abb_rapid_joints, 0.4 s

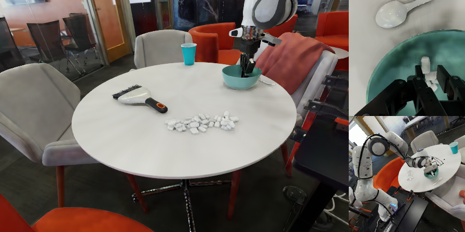R joints -31 42 9 -123 -22 163 -46, 513 -168 37, 0 0 -100, -67 75 0, 27. Camera 184 625 371, 60 -58 -55, -73 -68 -7
MoveAbsJ [-31.1,41.5,9.4,-122.7,-22.0,162.9,-46.1], vmax, fine, tool0;
g_MoveTo 26.6;

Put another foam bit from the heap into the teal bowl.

MoveAbsJ [-28.0,31.3,12.9,-128.9,-18.4,158.8,-40.8], vmax, fine, tool0;
g_MoveTo 25.9;
